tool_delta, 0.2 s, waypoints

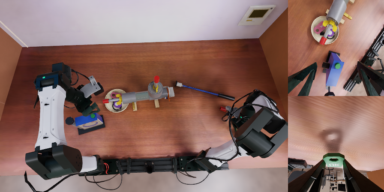R 486 862 130, 13 89 -43, 94 3 34, 35. L -236 695 224, 34 94 2, 59 -20 -78, 86. Camera 903, -1 94 35, 100 1 0

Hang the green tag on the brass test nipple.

R523460449499519506489 L568501492491508456504
